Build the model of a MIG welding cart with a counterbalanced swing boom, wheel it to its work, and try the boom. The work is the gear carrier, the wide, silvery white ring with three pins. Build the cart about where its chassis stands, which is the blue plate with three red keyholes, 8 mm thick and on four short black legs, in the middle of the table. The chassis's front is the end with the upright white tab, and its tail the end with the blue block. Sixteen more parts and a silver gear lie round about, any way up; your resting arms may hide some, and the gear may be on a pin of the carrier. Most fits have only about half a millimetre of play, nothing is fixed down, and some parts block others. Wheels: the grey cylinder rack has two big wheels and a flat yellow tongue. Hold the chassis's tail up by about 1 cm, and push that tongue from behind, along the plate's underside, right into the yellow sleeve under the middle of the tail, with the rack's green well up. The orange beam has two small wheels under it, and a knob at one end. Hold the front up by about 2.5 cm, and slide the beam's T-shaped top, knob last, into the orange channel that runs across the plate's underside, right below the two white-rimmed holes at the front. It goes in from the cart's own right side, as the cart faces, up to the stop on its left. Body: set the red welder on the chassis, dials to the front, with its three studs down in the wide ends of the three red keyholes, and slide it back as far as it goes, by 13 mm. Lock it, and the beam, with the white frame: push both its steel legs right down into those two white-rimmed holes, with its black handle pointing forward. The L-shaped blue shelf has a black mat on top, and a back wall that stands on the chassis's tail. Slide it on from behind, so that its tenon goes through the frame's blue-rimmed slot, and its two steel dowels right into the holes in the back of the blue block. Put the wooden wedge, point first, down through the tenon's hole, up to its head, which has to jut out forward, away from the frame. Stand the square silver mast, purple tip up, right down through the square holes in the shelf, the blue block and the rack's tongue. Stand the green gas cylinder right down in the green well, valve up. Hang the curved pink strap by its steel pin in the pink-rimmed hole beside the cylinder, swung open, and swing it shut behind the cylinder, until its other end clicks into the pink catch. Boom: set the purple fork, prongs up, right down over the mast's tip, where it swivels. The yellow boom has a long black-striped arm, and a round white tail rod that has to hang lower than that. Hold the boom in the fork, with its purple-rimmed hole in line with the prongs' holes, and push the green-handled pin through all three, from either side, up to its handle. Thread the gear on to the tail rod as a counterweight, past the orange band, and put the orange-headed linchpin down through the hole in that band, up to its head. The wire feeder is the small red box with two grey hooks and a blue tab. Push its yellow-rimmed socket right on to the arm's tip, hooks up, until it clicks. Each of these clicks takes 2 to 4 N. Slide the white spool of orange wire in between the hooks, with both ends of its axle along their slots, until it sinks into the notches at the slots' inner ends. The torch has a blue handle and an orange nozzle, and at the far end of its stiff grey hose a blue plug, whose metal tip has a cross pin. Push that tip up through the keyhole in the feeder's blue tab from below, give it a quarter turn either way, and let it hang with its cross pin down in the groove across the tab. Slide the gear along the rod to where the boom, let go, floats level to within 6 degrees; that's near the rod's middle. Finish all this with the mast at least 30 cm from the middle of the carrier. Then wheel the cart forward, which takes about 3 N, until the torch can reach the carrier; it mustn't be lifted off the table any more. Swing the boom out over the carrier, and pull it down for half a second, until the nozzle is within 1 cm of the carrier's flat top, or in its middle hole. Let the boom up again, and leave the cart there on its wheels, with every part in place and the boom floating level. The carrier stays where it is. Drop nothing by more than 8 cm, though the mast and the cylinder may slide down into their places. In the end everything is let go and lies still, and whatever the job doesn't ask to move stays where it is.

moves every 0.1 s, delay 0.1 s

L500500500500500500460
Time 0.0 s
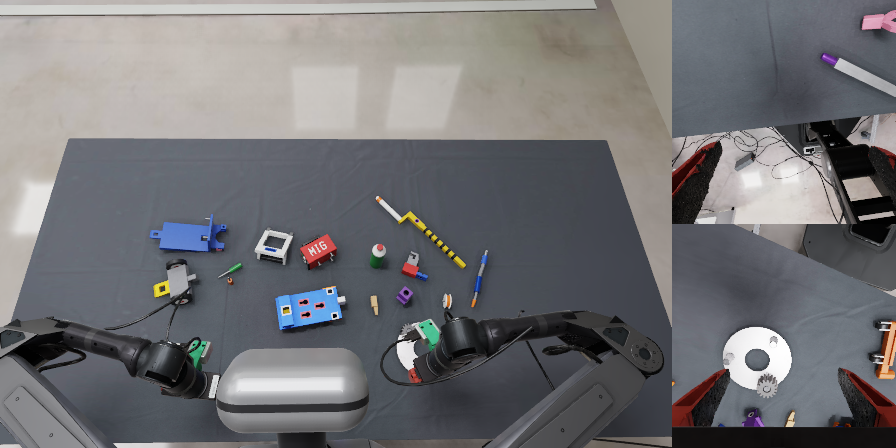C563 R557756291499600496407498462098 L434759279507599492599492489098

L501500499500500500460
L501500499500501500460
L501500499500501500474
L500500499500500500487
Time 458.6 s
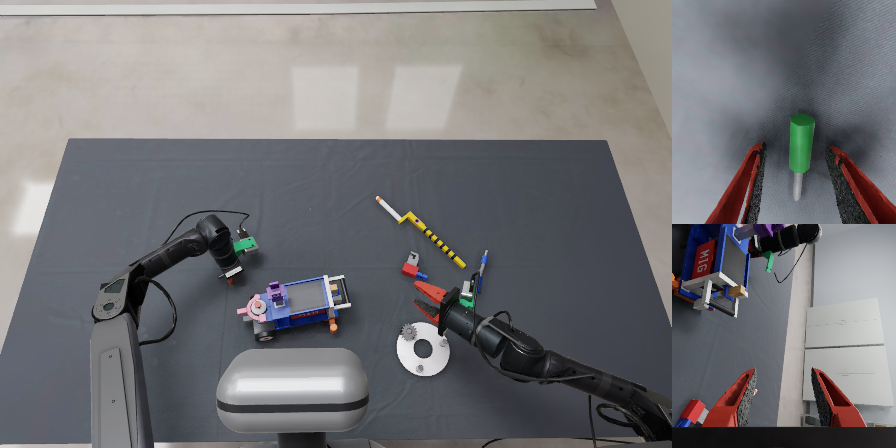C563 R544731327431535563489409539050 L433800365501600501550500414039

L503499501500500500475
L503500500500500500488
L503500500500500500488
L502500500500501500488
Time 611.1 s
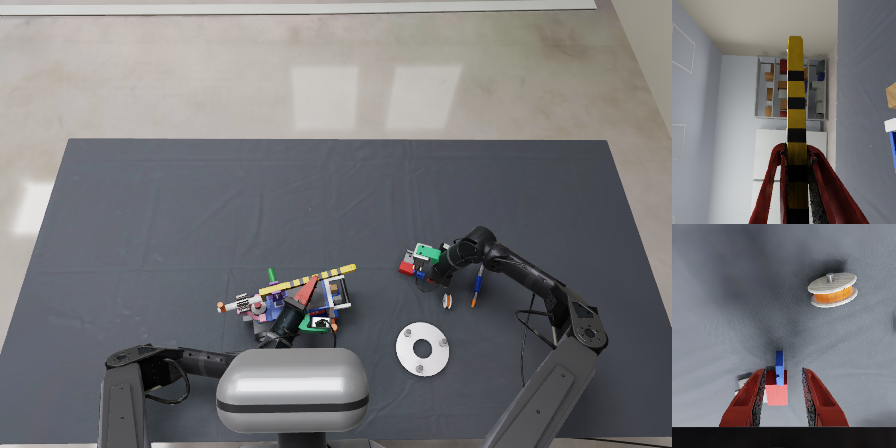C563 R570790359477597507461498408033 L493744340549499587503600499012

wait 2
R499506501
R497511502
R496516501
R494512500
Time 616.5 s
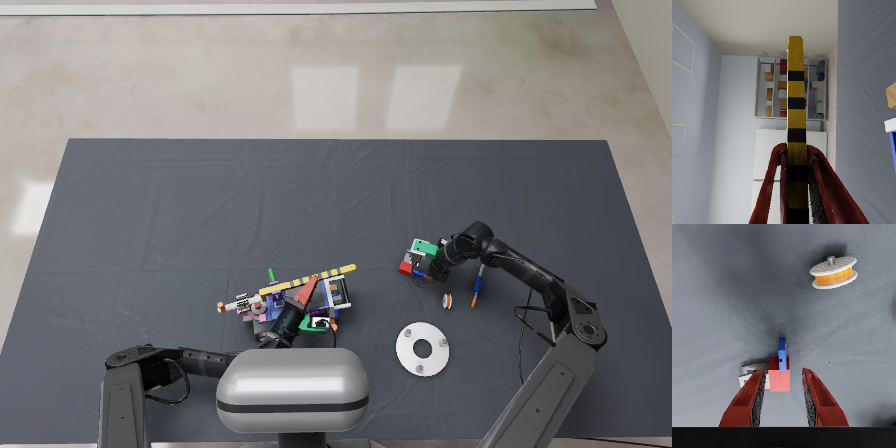C563 R568787360477597508461498408034 L493744340549499587503600499012

R509510498
R506503501
R503501502
R502500502
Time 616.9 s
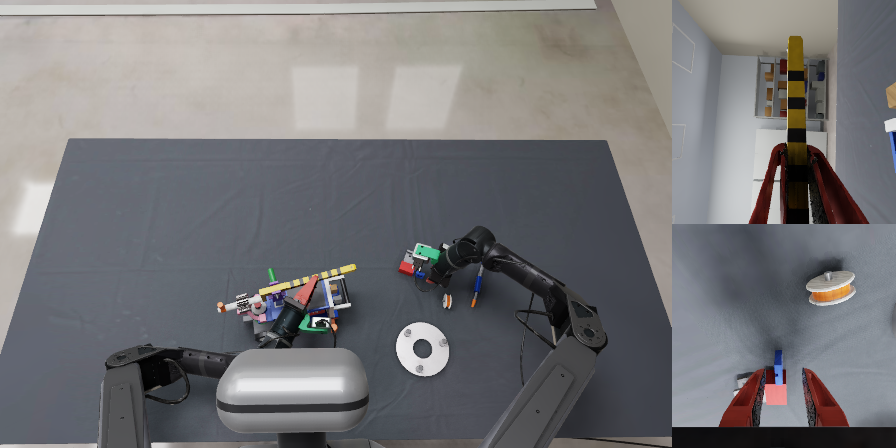C563 R569790358477597507461497408034 L493744340549499587503600499012

R502500502
R503500502
R502500502
R502500501
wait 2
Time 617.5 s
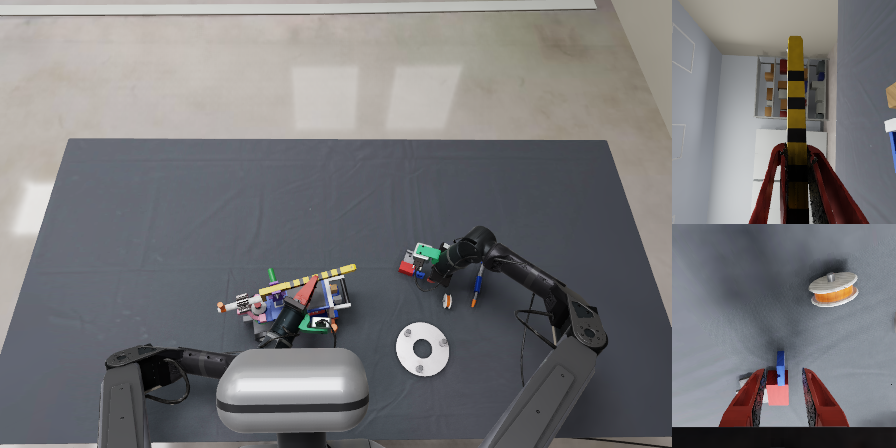C563 R570790359477597508460498408034 L493744340549499587503600499012

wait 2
R499506501
R497512502
R496516500
R493513500
R493513500
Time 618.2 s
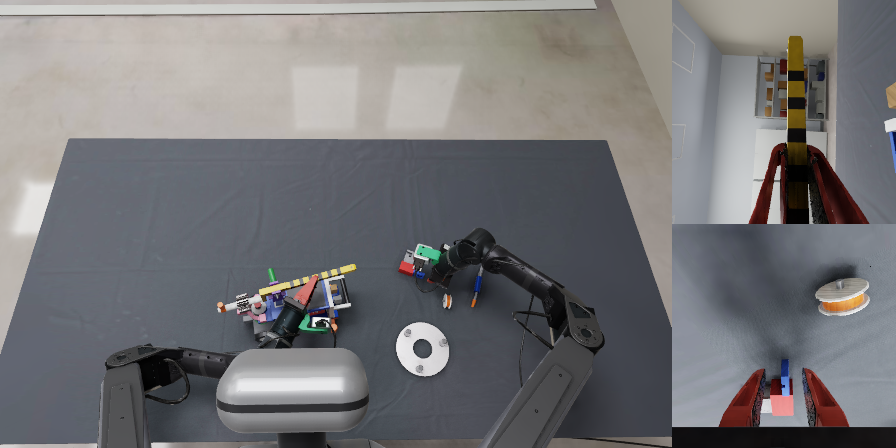C563 R571794359478597508460498409034 L493744340549499587503600499012

R493514501
R493517500
R493514499
R494510499
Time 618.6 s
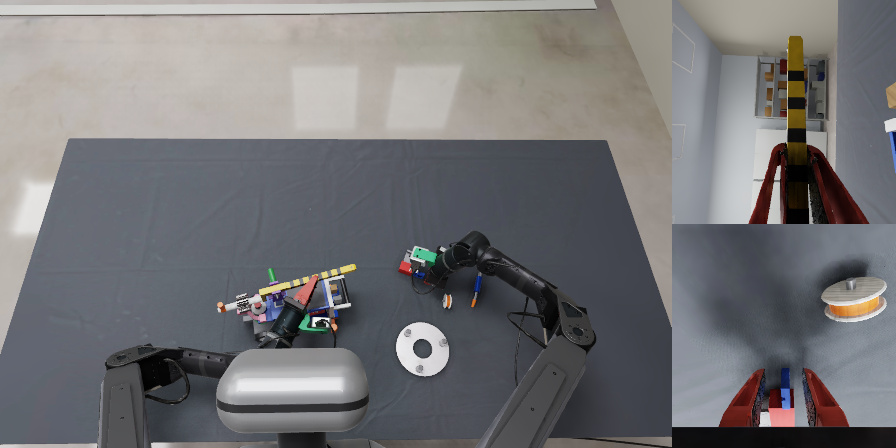C563 R569799360478597508460499409034 L493744340549499587503600499012

R495507500
R496504500
R496502499
R497501499499499501466
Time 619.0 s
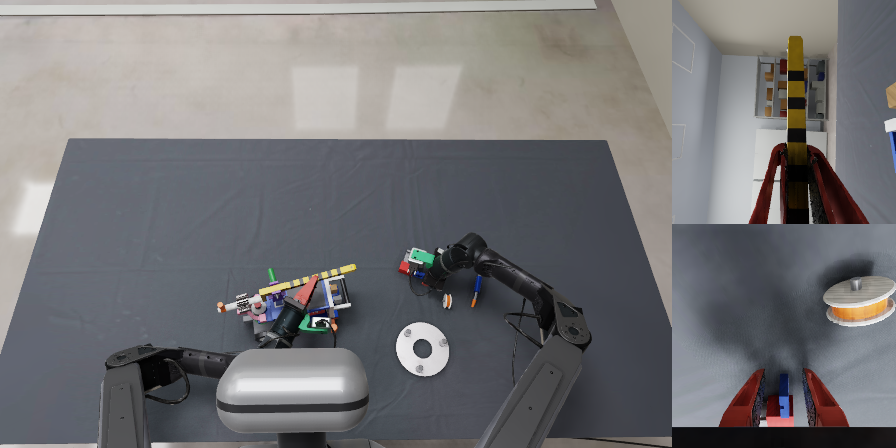C563 R569801360478597508460498409034 L493744340549499587503600499012

R497501499499499501466
R496501499499500500480
R496501499
R496501499
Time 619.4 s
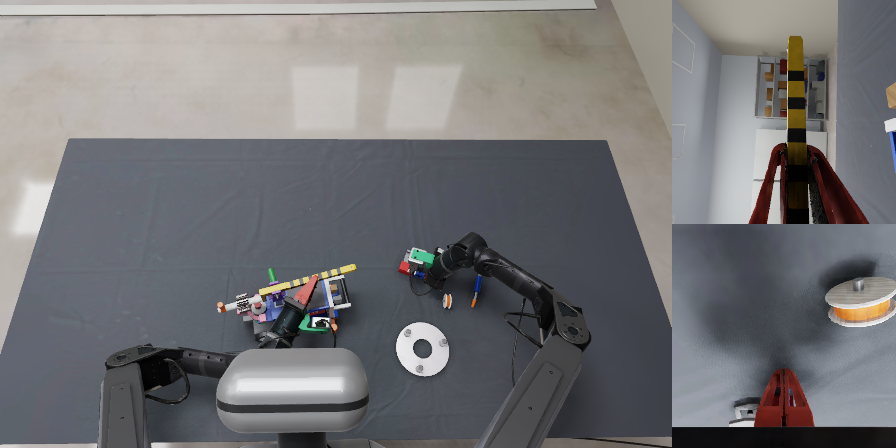C563 R568801360477597508460498408000 L493744340549499587503600499012

hold
hold
R500496500
R500491500
R501481500
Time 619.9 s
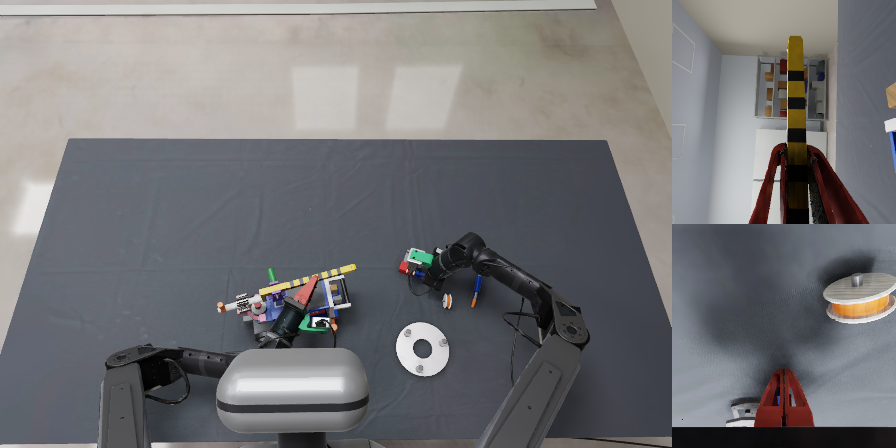C563 R568801360477597507461498408000 L493744340549499587503600499012

R500471501
R502466502
R503465501
R503478501
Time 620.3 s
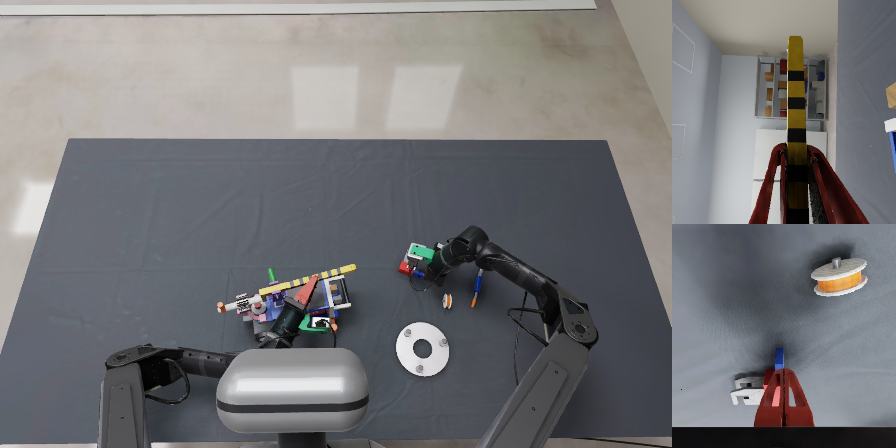C563 R567791360477597507461497408000 L493744340549499587503600499012

R503490501
R502498499
R501499499
R502499499
R502499499
hold
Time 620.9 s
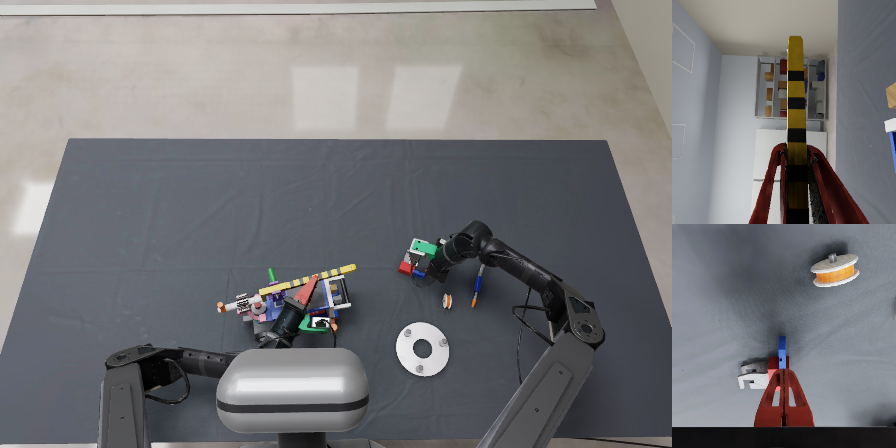C563 R567787360477597508461498408000 L493744340549499587503600499012

hold
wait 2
R500500500500500500534
R500500500500500501534
R500500500500500500525
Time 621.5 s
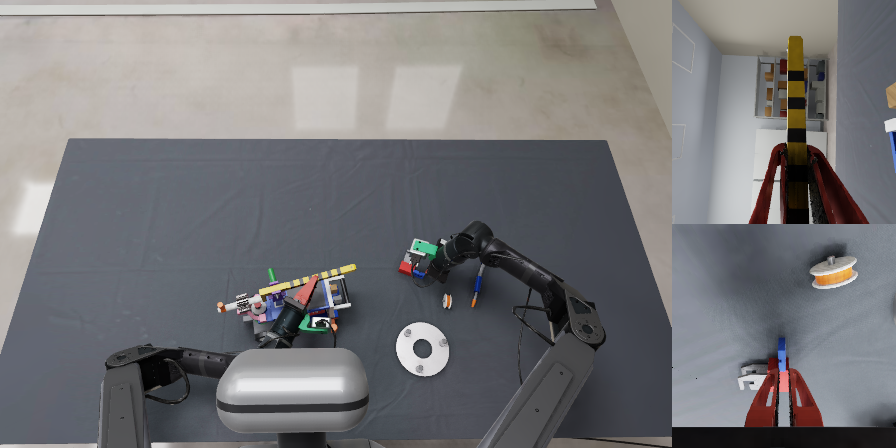C563 R567787360477597507461498408018 L493744340549499587503600499012

R501500501501500500507
hold
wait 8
R502504499
R507510497
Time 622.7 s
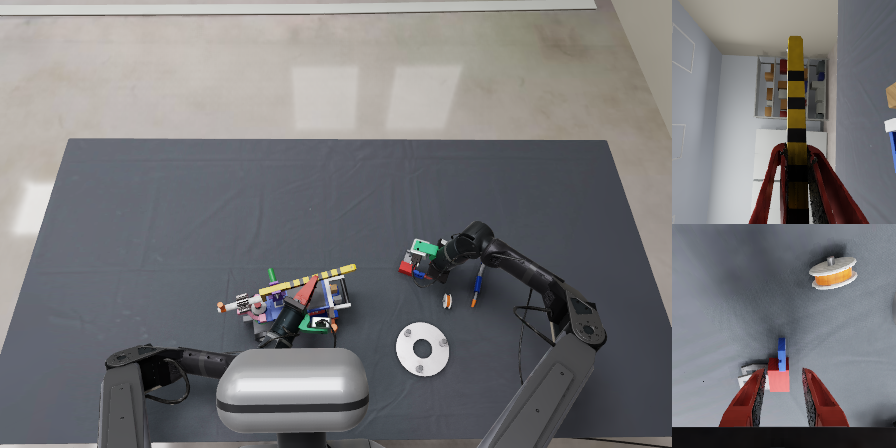C563 R568787360477597508461498408034 L493744340549499587503600499012

R510512495
R508508496
R505503499
R502501501
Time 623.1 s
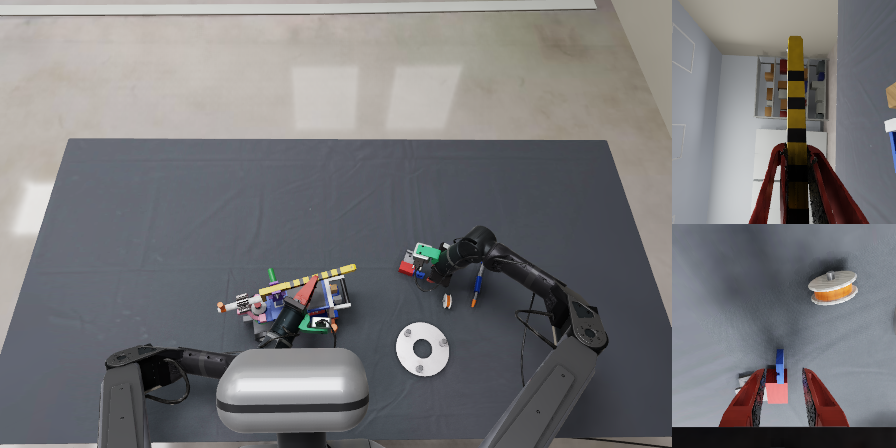C563 R570789359477597508461498408034 L493744340549499587503600499012

R502501501
hold
hold
hold
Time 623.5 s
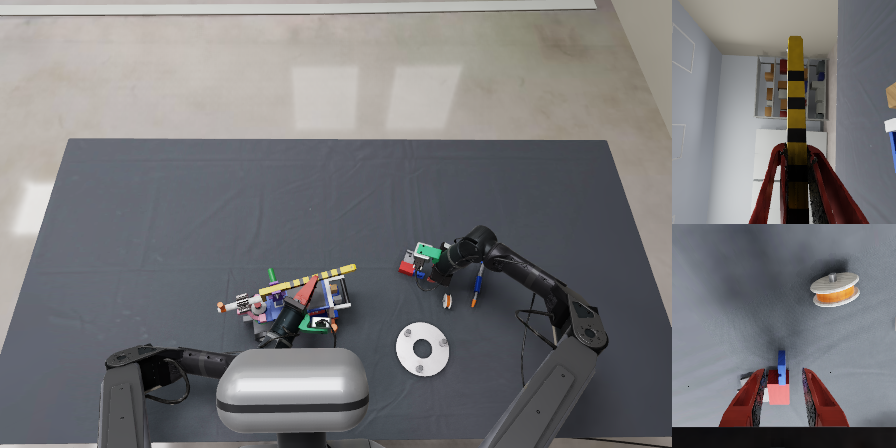C563 R570790359477597508461498408034 L493744340549499587503600499012

hold
R498506500
R496512501
R496516501
R494512500
R494512500
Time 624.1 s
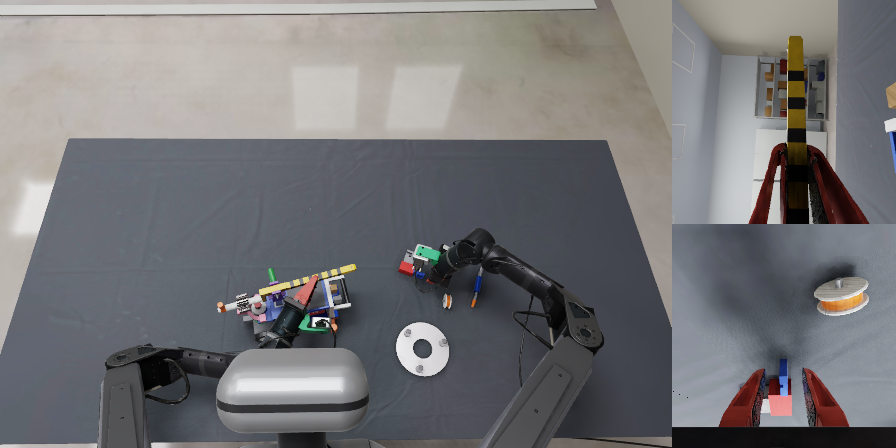C563 R570794359477597508460498408034 L493744340549499587503600499012

R495513501
R494515501
R494512501
R495509501
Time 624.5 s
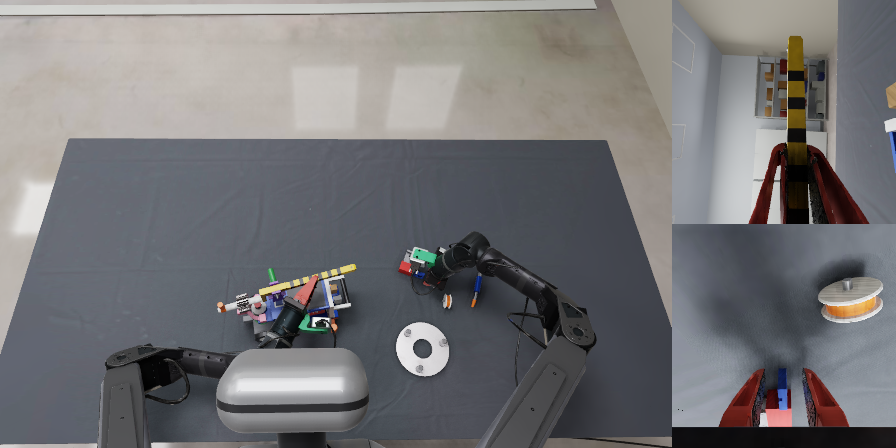C563 R569799359477597508460498408034 L493744340549499587503600499012

R496506501
R497503501
R498501500
R498500500500500500466
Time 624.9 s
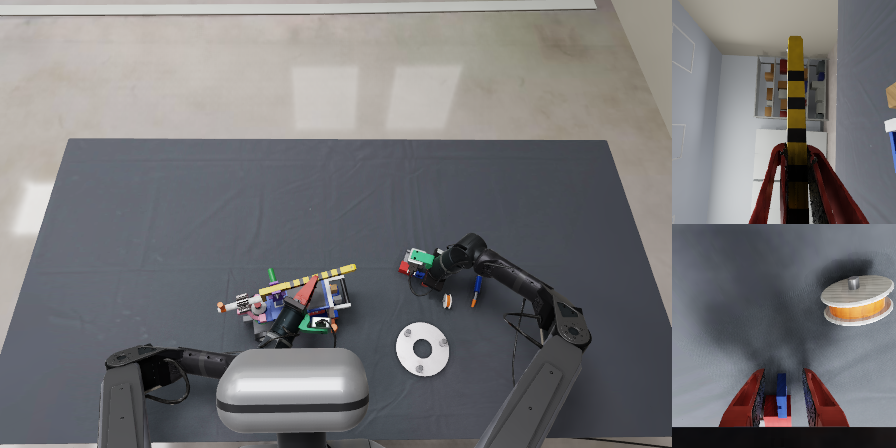C563 R568801360477597508460498408034 L493744340549499587503600499012

R498500500500500500466
R498500500500500500480
hold
hold
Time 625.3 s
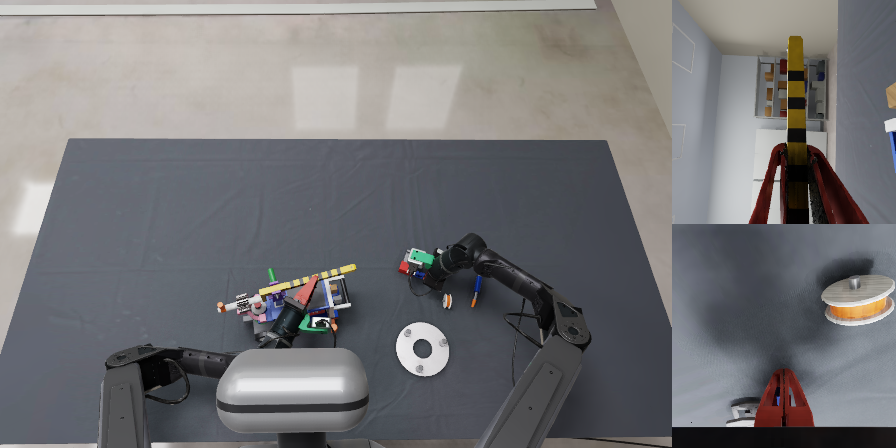C563 R568801360477597508460498408000 L493744340549499587503600499012

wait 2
R500496500
R500491500
R500481500
R501472501
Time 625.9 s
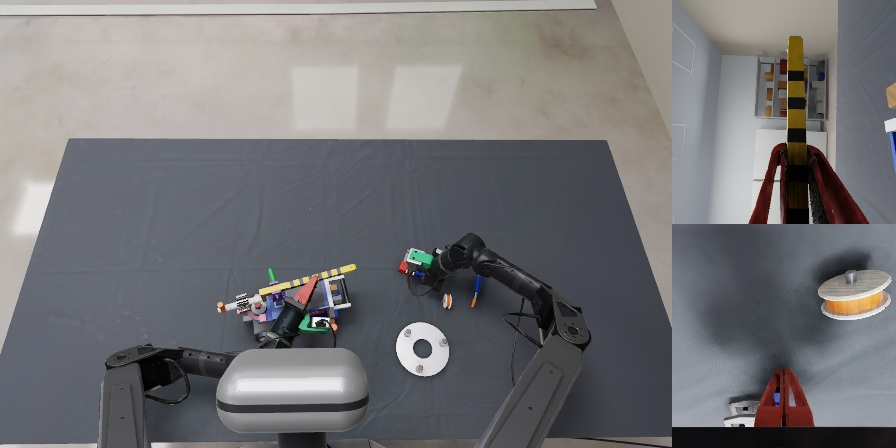C563 R567800359477597507461498408000 L493744340549499587503600499012

R502466502
R503464501
R502477500
R503490500
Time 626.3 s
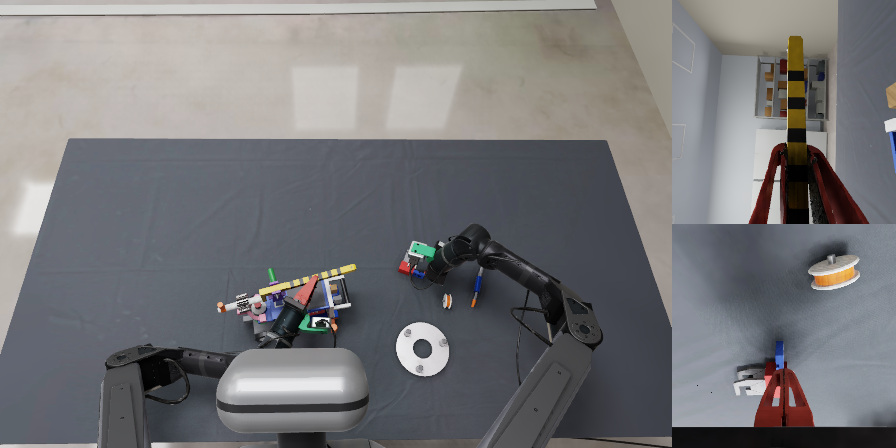C563 R567789360477597507461498408000 L493744340549499587503600499012

R503498499
R501499498
R501499499
R501499498
R502500499
hold
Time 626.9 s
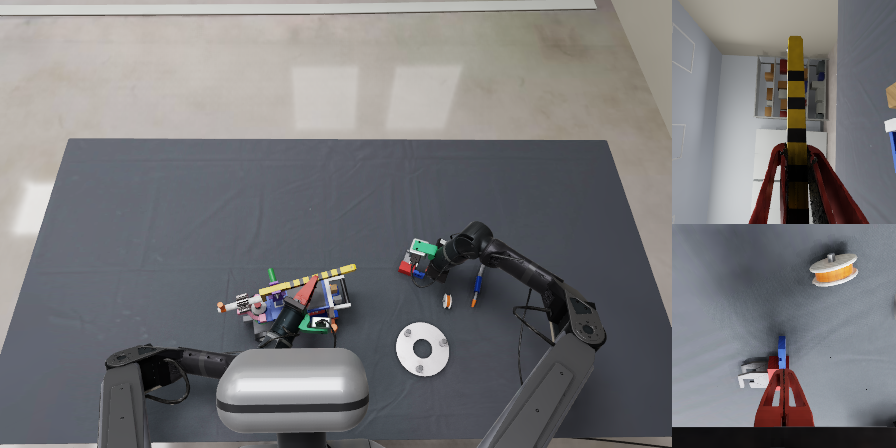C563 R567787360477597508460498408000 L493744340549499587503600499012

hold
R500500500500500500534
R500500500500500500534
R500500500500500500525
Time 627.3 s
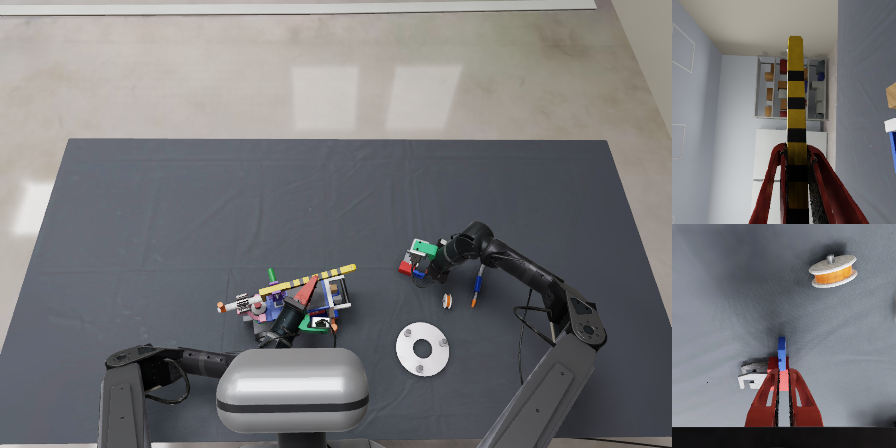C563 R567787360477597508460498408018 L493744340549499587503600499012

R500500500500500500507
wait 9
R502503500
R508510498
R510513497
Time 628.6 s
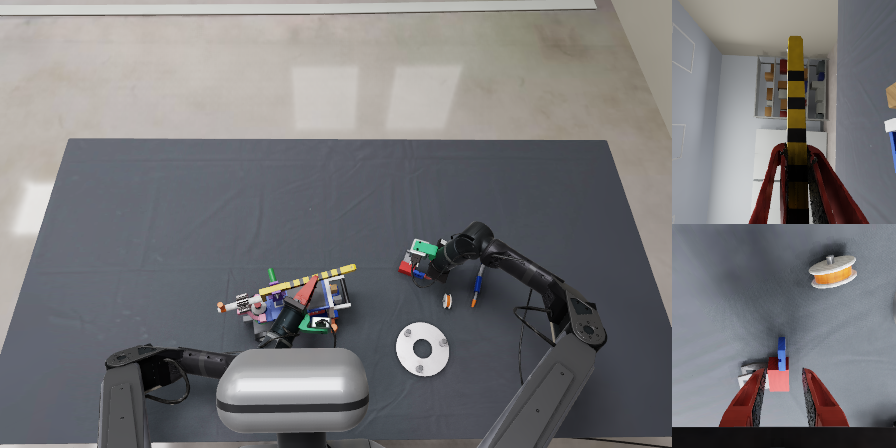C563 R568787360477597508461498408034 L493744340549499587503600499012

R509509498
R504503500
hold
hold
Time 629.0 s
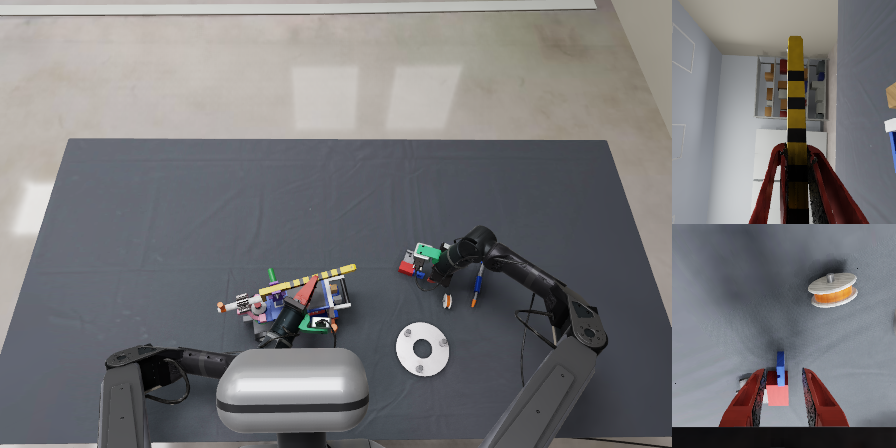C563 R570790359477597507460497408034 L493744340549499587503600499012

hold
R499506502
R497512502
R496516501
R494513501
R494513502
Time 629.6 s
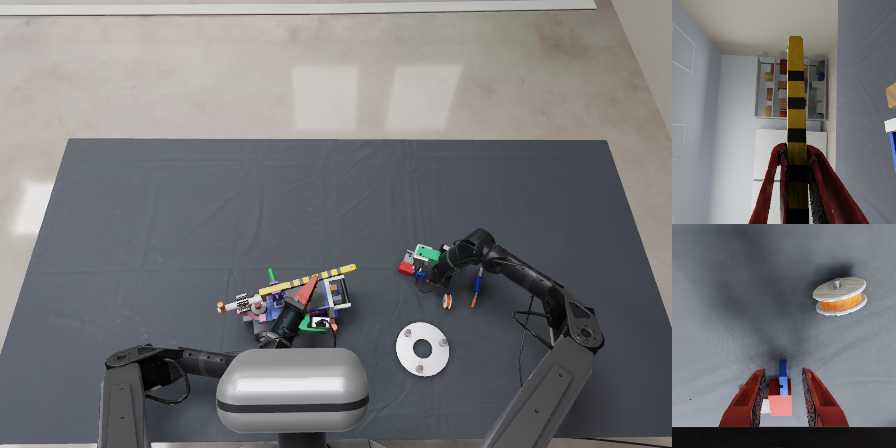C563 R570794359477597508459498409034 L493744340549499587503600499012

R494514502
R494516501
R494513501
R495509501
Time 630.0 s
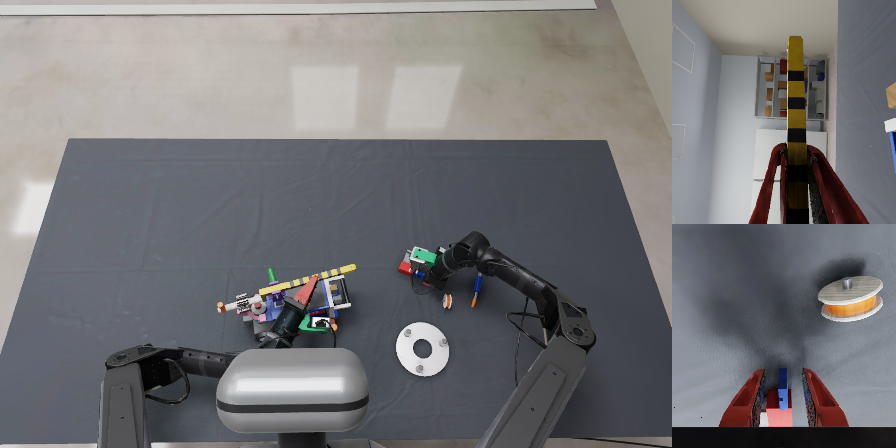C563 R569799359477597508459498409034 L493744340549499587503600499012

R496507502
R497504501
R497502501
R497501501500499500467
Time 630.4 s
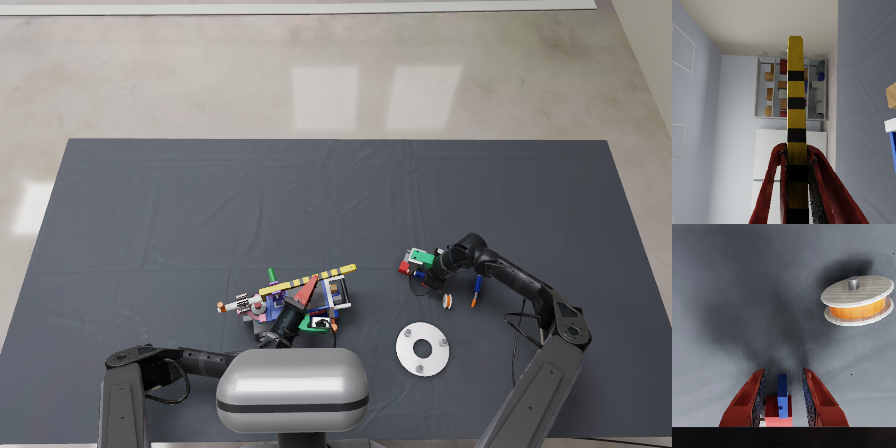C563 R568801360477597508460498409034 L493744340549499587503600499012

R497501501500499500467
R498501500500499500480
R498501500
hold
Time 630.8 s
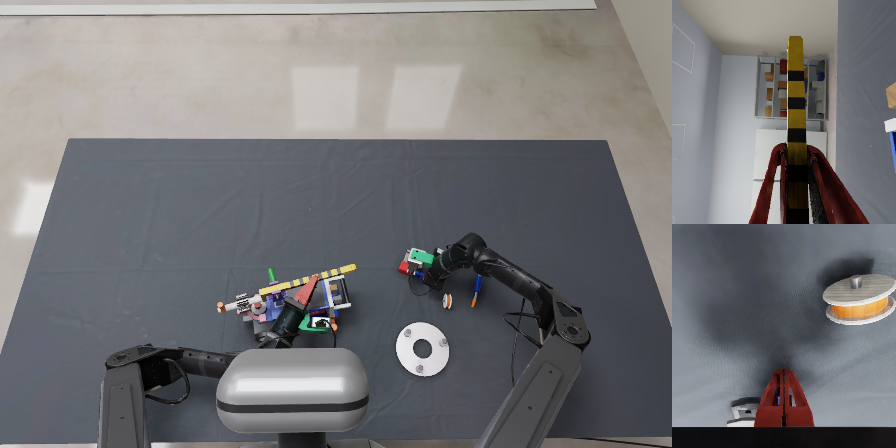C563 R568801360477597508460498408000 L493744340549499587503600499012

hold
hold
R500496500
R500491500
R500480500
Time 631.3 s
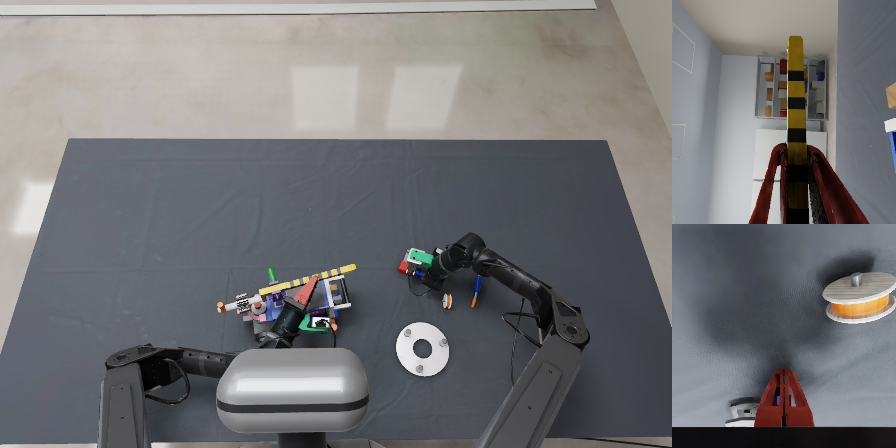C563 R568801360477597507461498408000 L493744340549499587503600499012

R499471501
R502466501
R502465501
R502477500
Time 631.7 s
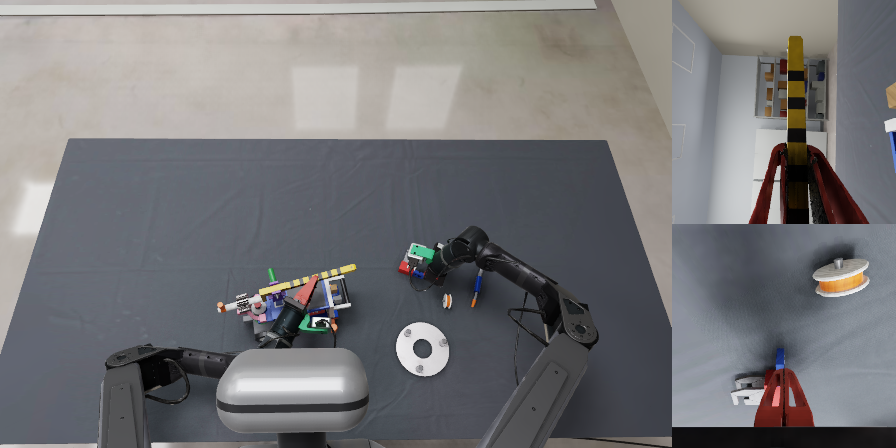C563 R567793360477597507461498408000 L493744340549499587503600499012

R502490501
R501498499
R501499498
R501499498
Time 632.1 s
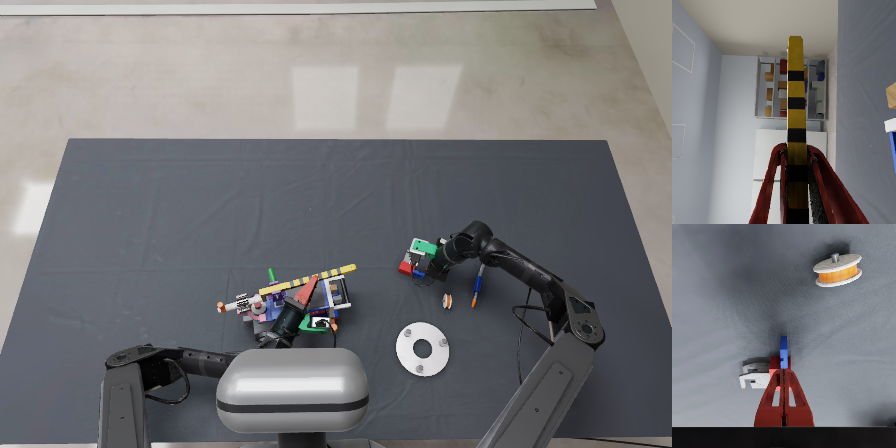C563 R567787361477597508461498408000 L493744340549499587503600499012

R501499498
hold
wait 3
R500500500500500500534
R500500500500500500534
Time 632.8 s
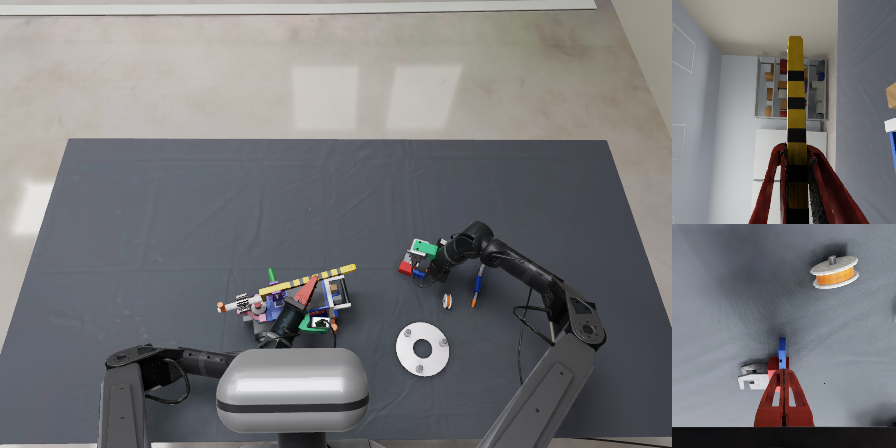C563 R567787360477597508461498408004 L493744340549499587503600499012

R500500500500500500525
R500500500500500500507
hold
hold
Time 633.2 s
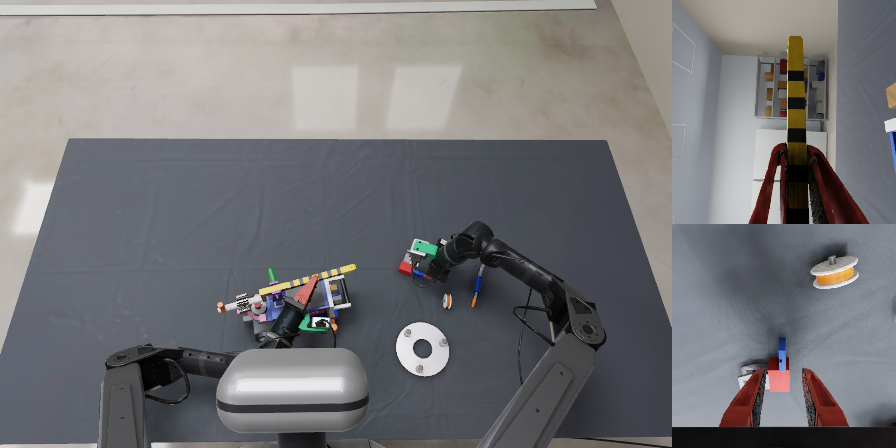C563 R568787360477597508461498408033 L493744340549499587503600499012

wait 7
R503503499
R508509497
R510512496
R507509498
R504503501
R502501502
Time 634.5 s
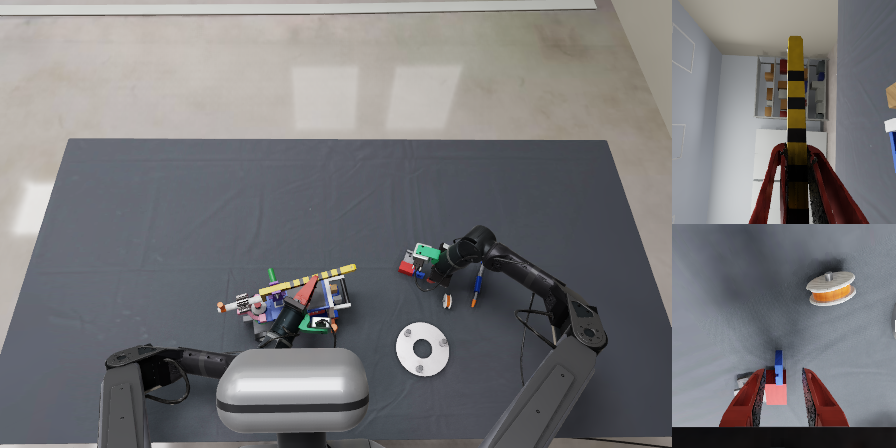C563 R570790358477597507461497408033 L493744340549499587503600499012

R502501502
R502501502
R502501502
hold
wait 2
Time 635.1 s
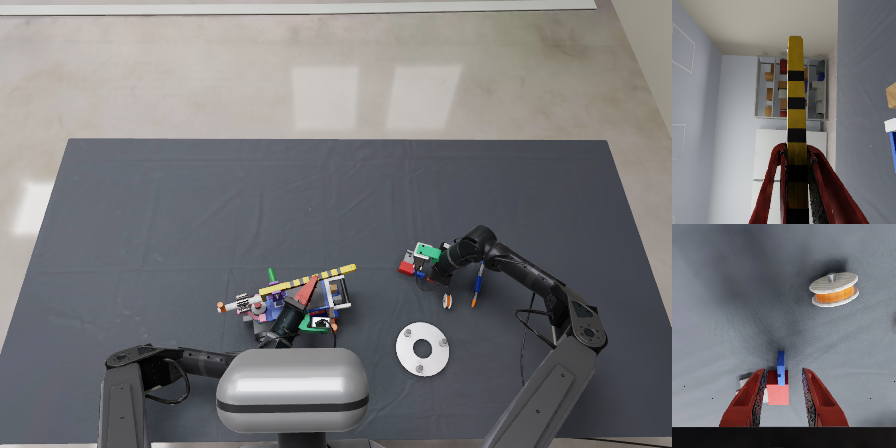C563 R570790359477597507461497408033 L493744340549499587503600499012

hold
R499506501
R497512501
R496515500
R493512500
R493512501
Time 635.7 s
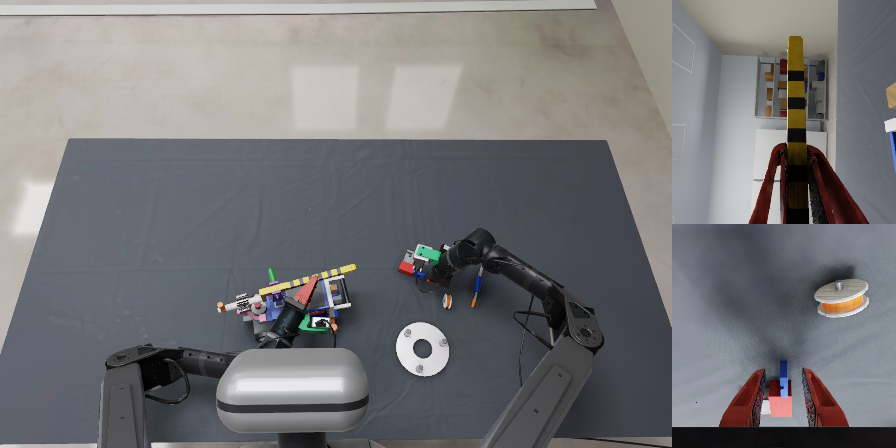C563 R571794359477597508460498408033 L493744340549499587503600499012

R494514501
R493515501
R494512501
R494509501
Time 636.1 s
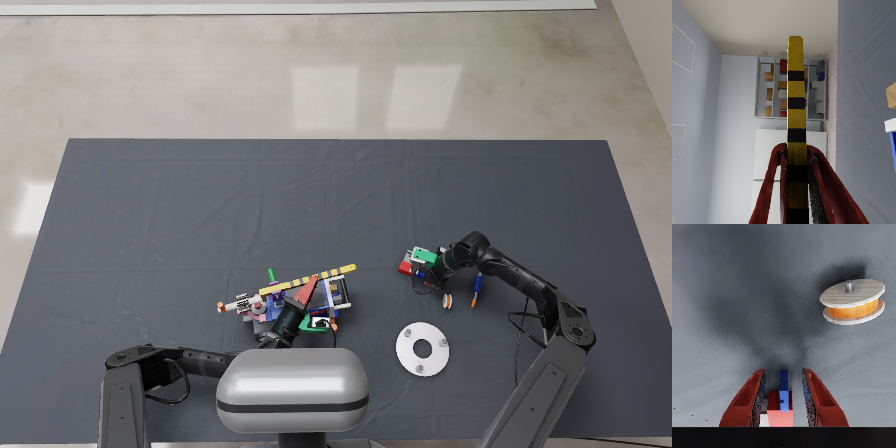C563 R569799360477597508460498408033 L493744340549499587503600499012

R495507500
R496504500
R497501500
R497500501500500500467
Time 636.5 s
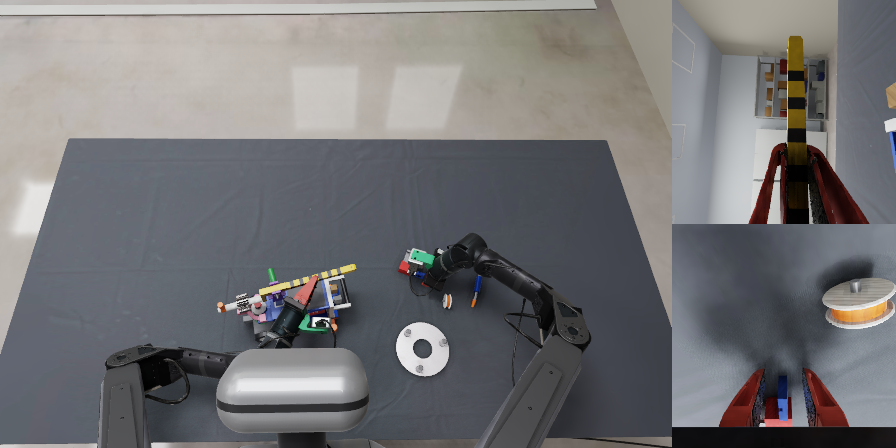C563 R569801360477597507460498408033 L493744340549499587503600499012

R497500501500500500467
R497500500500500500480
hold
hold
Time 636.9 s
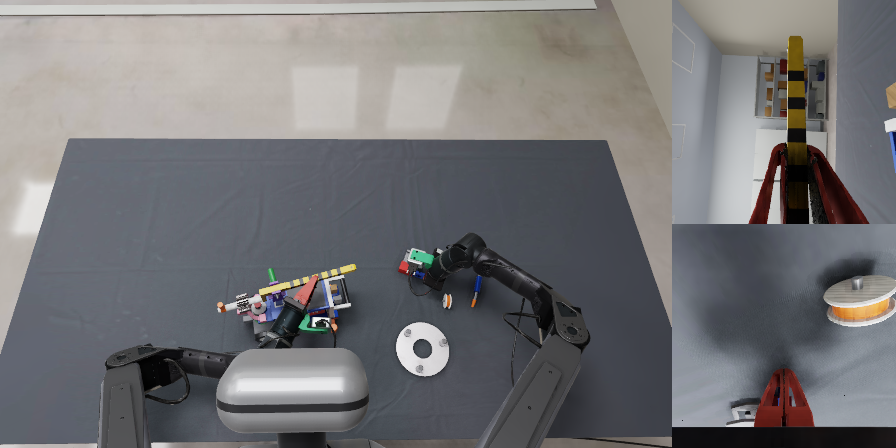C563 R568801360477597508460498408000 L493744340549499587503600499012

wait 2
R499495500
R500491500
R500481500
R501472501
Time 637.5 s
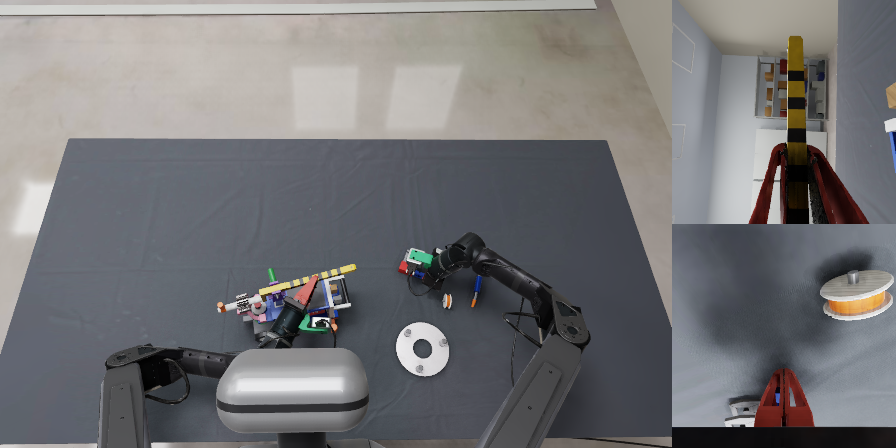C563 R567800360477597507461498408000 L493744340549499587503600499012

R502466501
R503465500
R503478500
R502491500
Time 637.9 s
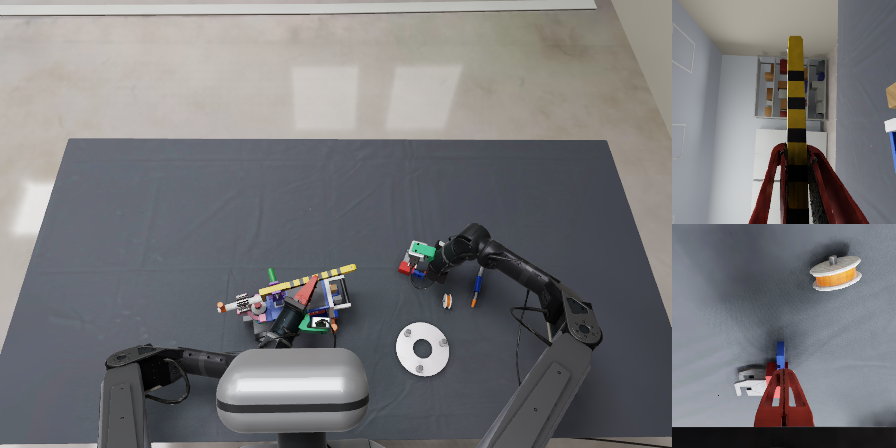C563 R567789360477597507461498408000 L493744340549499587503600499012

R502499498
R501500498
R501500498
R501500498
R501500498
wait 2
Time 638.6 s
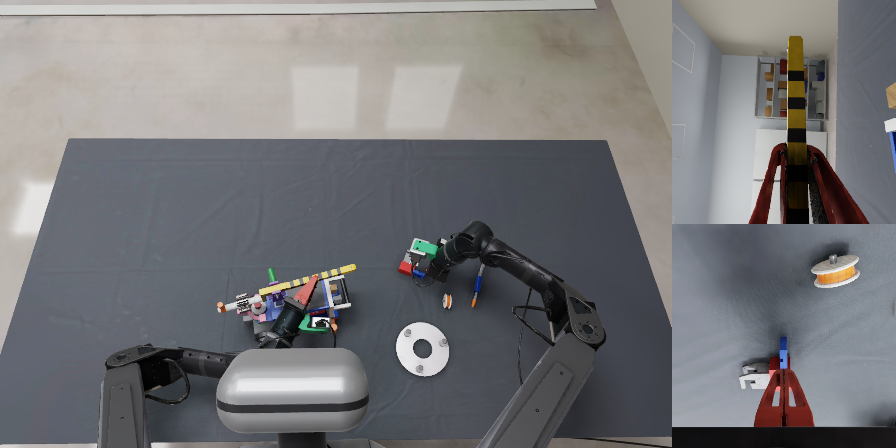C563 R567787360477597508461498408000 L493744340549499587503600499012

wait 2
R500500500500500500534
R500500500500500500534
R500500500500500500525
R500500500500500500507
hold
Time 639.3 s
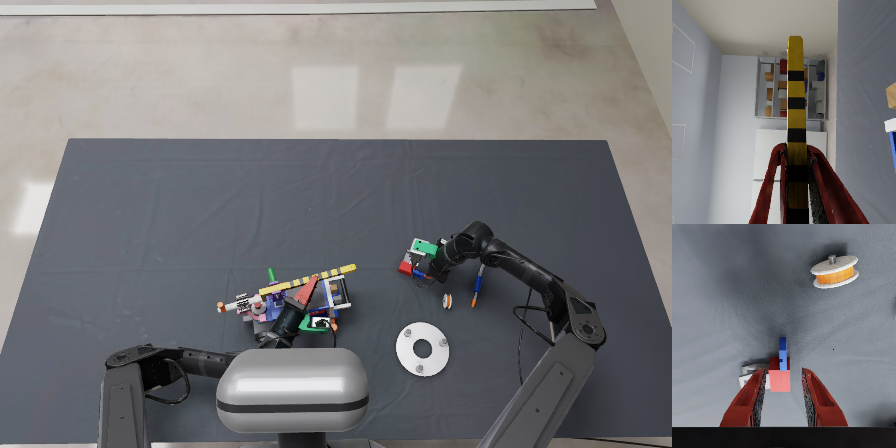C563 R567787360477597508460498408033 L493744340549499587503600499012

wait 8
R503503499
R508510497
R510512496
R507508498
R504502502
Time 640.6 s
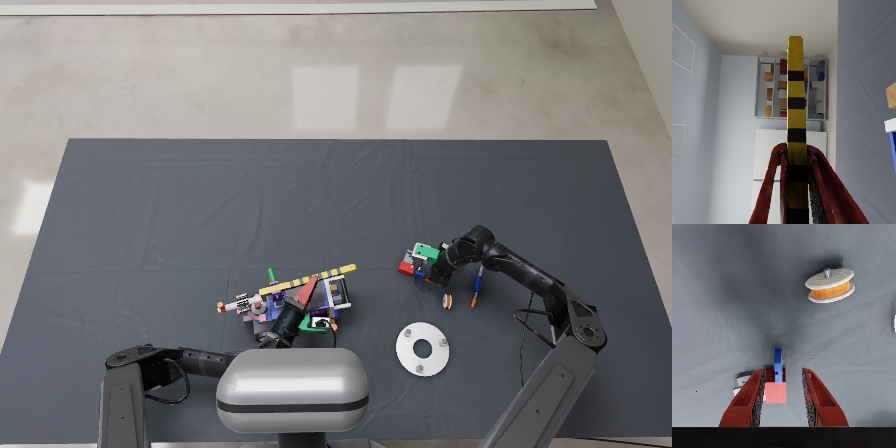C563 R569790358477597507461497408034 L493744340549499587503600499012

R502500503
R502500503
R502500503
R502500502
hold
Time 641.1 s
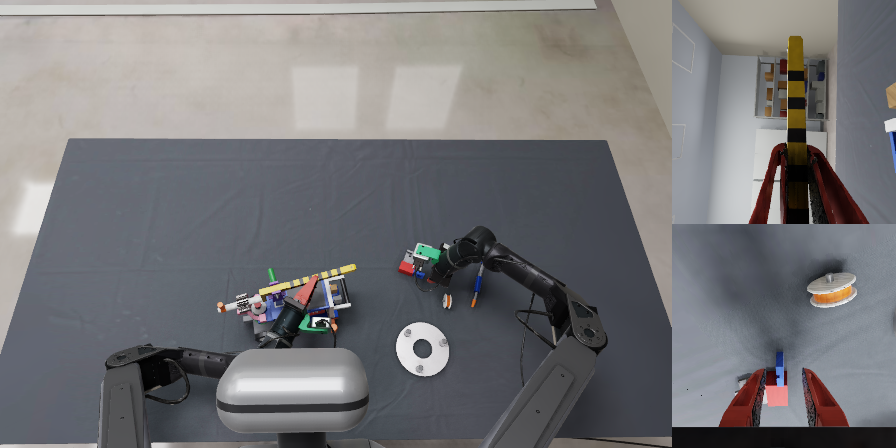C563 R570790359477597507460497408034 L493744340549499587503600499012

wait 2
R499505501
R498511502
R496516501
R493513500
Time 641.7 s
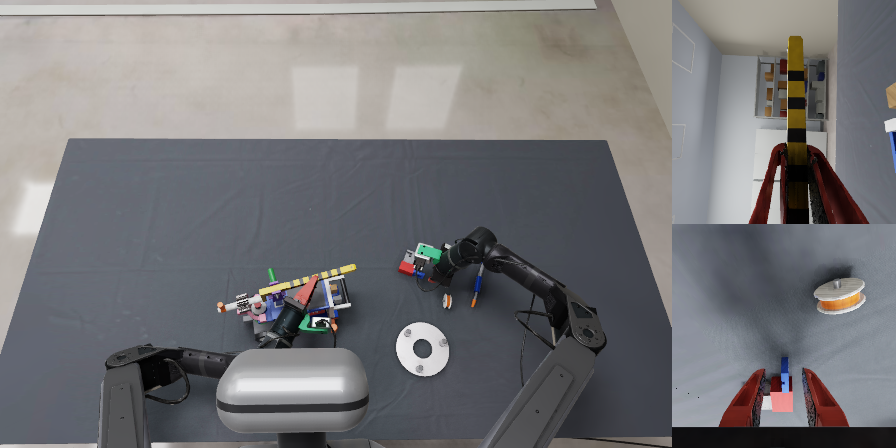C563 R571792359478597508459498409034 L493744340549499587503600499012

R492513500
R493514501
R493516500
R493513500
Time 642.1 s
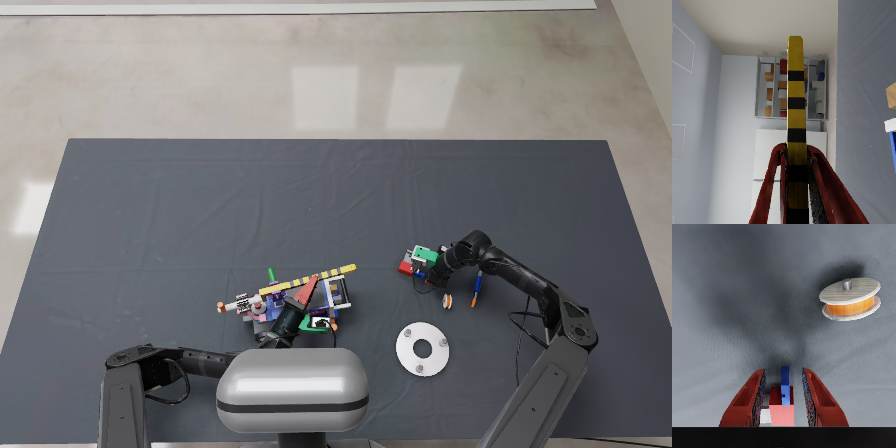C563 R570797360478597508459498409034 L493744340549499587503600499012

R494509500
R495507500
R496504500
R496502499
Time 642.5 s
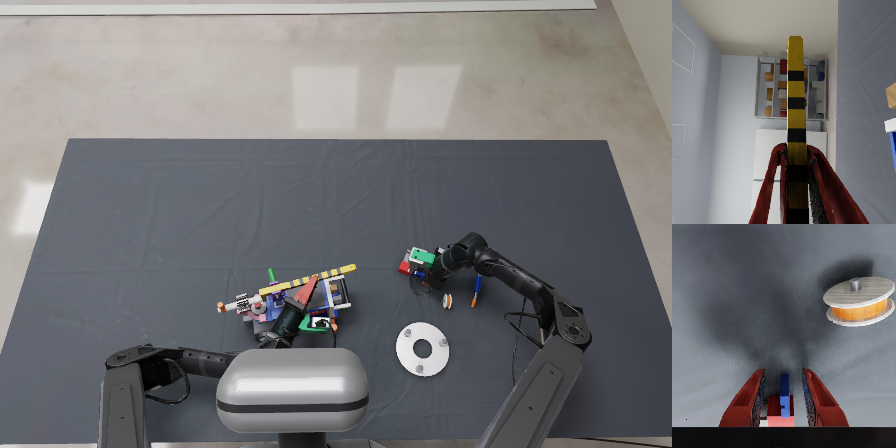C563 R569801360477597508460498409034 L493744340549499587503600499012

R497501500500499501467
R496501500500499501467
R497501499500499500480
R496500499
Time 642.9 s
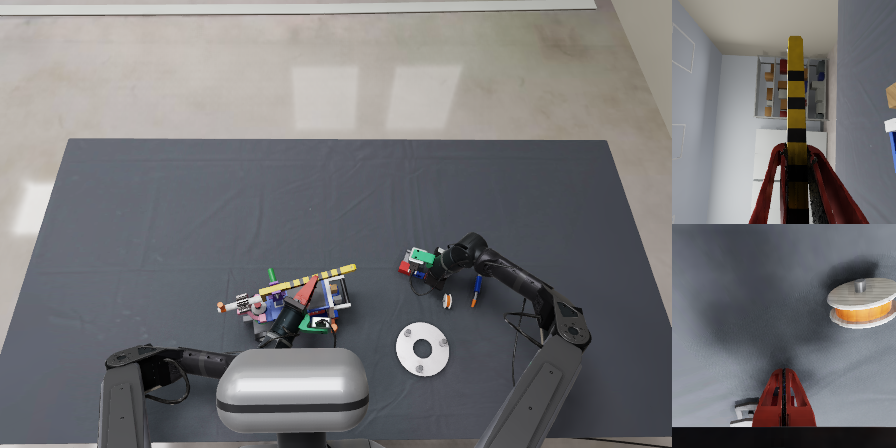C563 R569801360477597508460498408001 L493744340549499587503600499012

R497500499
R498500499
hold
R499496499
